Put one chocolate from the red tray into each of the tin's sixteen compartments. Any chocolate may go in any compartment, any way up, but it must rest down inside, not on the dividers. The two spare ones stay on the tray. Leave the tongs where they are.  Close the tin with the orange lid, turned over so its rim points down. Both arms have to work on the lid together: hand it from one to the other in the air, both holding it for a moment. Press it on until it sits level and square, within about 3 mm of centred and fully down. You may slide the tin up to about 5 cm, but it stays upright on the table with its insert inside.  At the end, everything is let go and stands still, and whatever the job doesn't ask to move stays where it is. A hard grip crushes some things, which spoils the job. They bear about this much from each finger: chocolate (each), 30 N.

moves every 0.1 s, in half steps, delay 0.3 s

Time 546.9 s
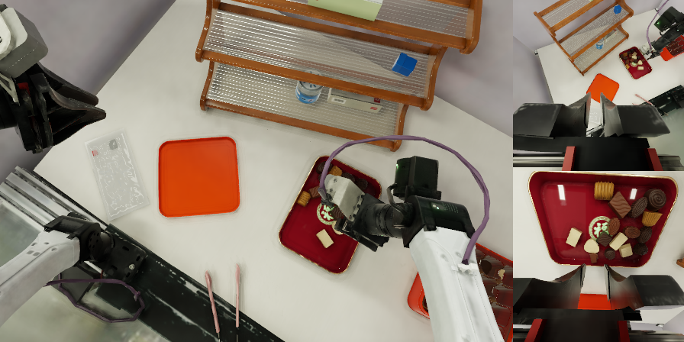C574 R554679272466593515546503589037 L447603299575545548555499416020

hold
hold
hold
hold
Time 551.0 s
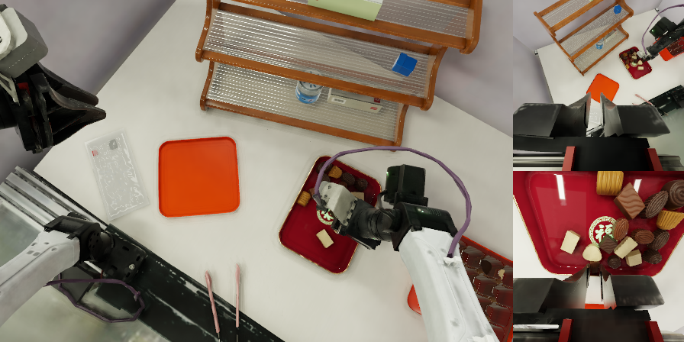C574 R554688271466593514546503589017 L447603299575545548555499416020

R500448500
R505418502500520500500
R512390508504540500500
R538382505506560500500
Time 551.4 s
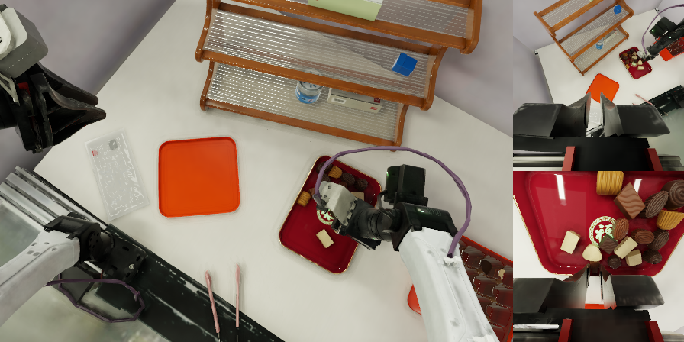C574 R554688270466593513546504589017 L447603299575545548555499416020

R563384497508572499500
R590410489506578498500
R613434482502584499500
R619448482502584499500
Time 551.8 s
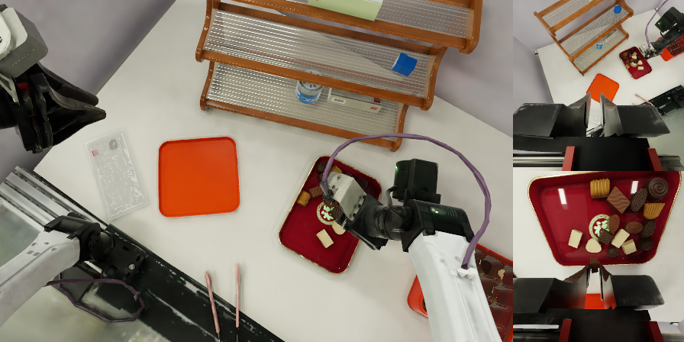C574 R555677270468593517559505581017 L447603299575545548555499416020

R618450484503582497500
R617450487507580495500
R618448489509580495500
R622450487510582494500
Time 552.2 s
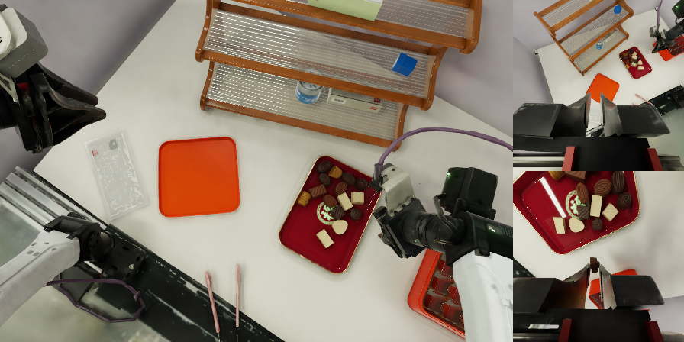C574 R570671266477594526585507552017 L447603299575545548555499416020

R627450490510582492500
R628456492510582492500
R630462493509582490500
R629476489508582493500
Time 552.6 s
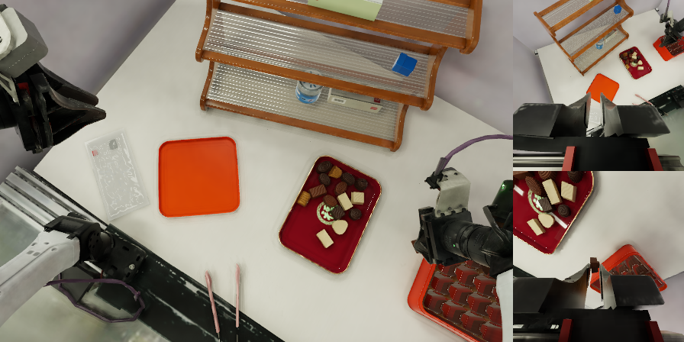C574 R586668262488595530599507516017 L447603299575545548555499416020

R632490486506582493500
R620506490506570493500
R611516494505560492500
R582526501507538491500
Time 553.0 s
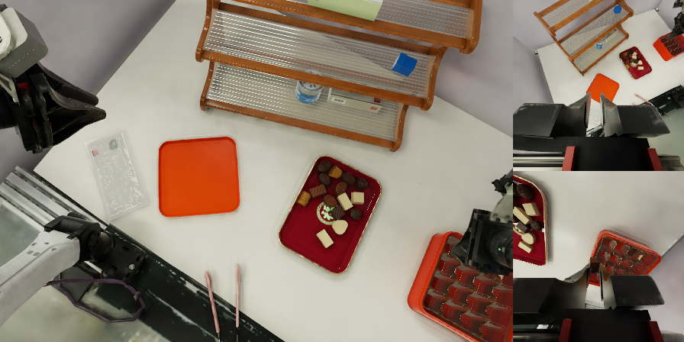C574 R602664258503594533597505477017 L447603299575545548555499416020

R559530507509522490500
R542514514508512488500
R530508512507508491500
R526502507505506492500
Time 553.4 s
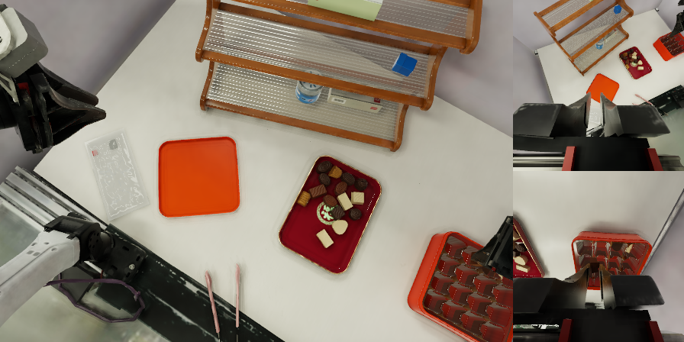C574 R614669255511595529588505452017 L447603299575545548555499416020

R523502504503504492500
R522502502503504492500
R520502503504504494500
R518502502502502495500
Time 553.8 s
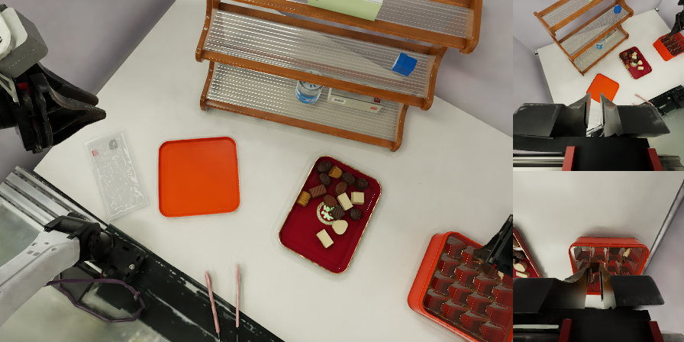C574 R616670256513594531587505450017 L447603299575545548555499416020

R513502499
R507502497
R504502499
hold
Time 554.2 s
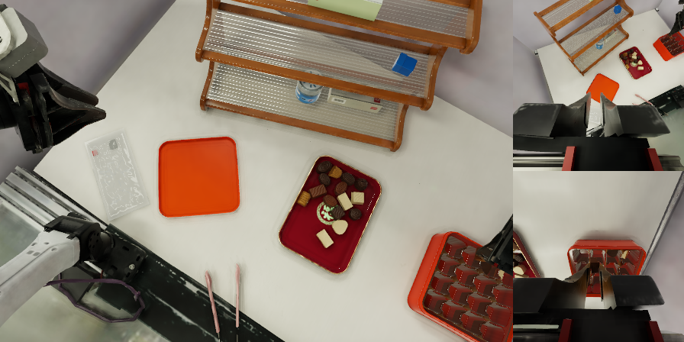C574 R618670257515593532586503450017 L447603299575545548555499416020

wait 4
R506508504503500497500
R513520512507500495500
R511532511505500496500
R507538508
R503536503
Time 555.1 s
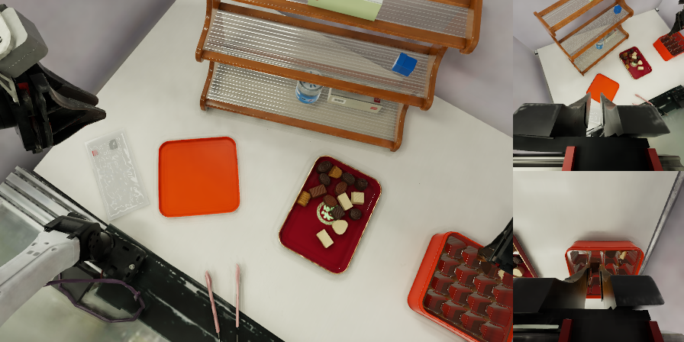C574 R619671257516593532586503449017 L447603299575545548555499416020

R501532502502500499500
R501526502
R501520504502500499500
R500518500500500500500
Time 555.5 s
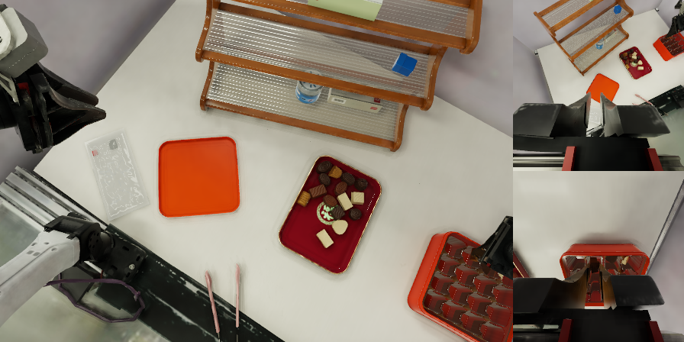C574 R619677256516593532586503449017 L447603299575545548555499416020

R497514499
R500508500
R500504500
hold
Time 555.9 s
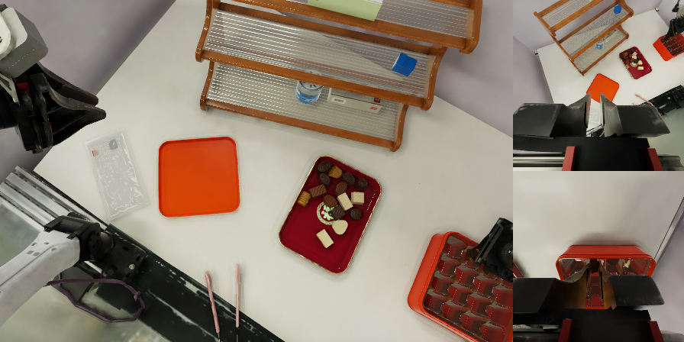C574 R618681256516593532586503449017 L447603299575545548555499416020

hold
hold
hold
hold
hold
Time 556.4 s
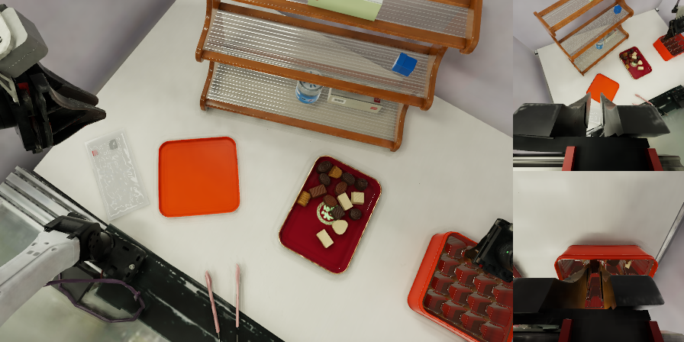C574 R618682256516593532586503449017 L447603299575545548555499416020

hold
R498500501498500501514
R498498501498500501505
R500486500
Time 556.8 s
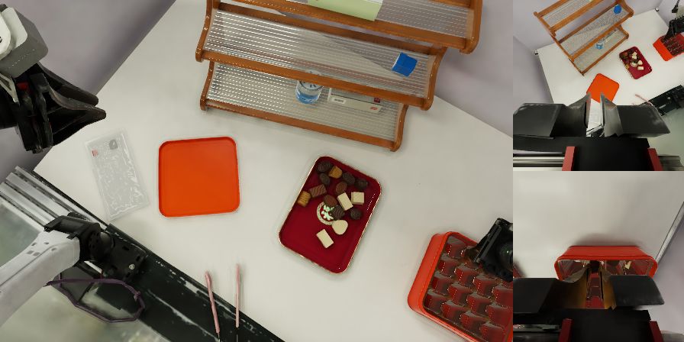C574 R618682256516593532586503449017 L447603299575545548555499416020

R498476501500500500495
R498452501
R500428504
R472400511497484499500
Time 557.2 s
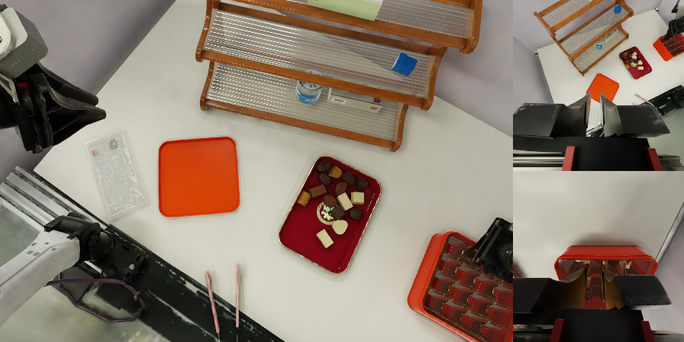C574 R618682256516593532586503449022 L447603299575545548555499416020

R440382517492468497500
R385402519484450498500
R341426523480436497500
R317452521476428499500
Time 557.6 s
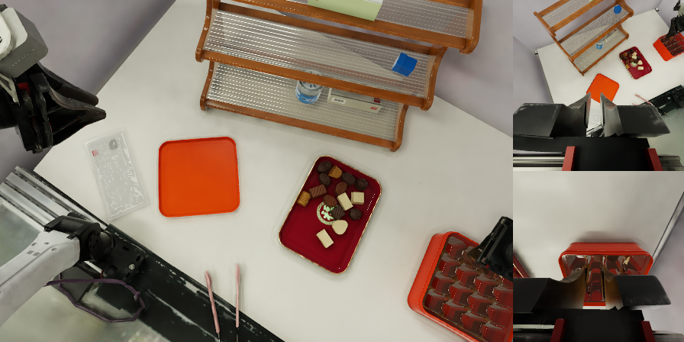C574 R618677256515594530586503450022 L447603299575545548555499416020

R316472513474430499500
R320488501470432499500
R327494496470434499500
R329494495471434496500
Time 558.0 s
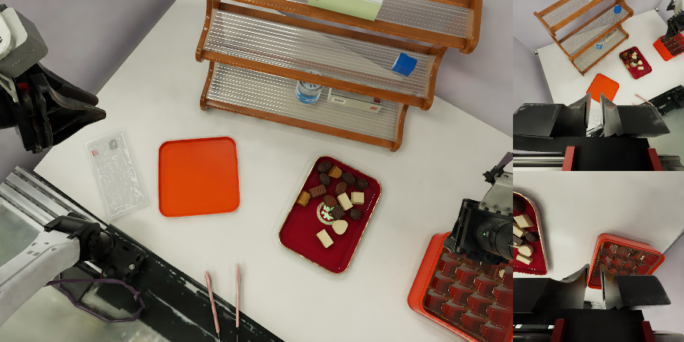C574 R596667263507596526597499477022 L447603299575545548555499416020

R331496496473434497500
R334502498471434496500
R335510501471434496500
R367530504475446497500
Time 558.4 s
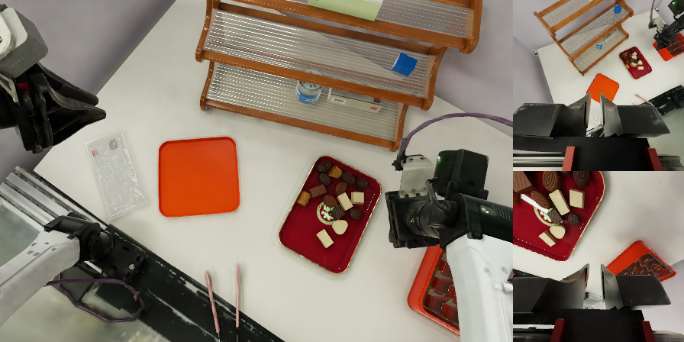C574 R569668266500599515599498512022 L447603299575545548555499416020

R396544502480458497500
R445546496487476499500
R478544500493488498500
R494524500497494499500
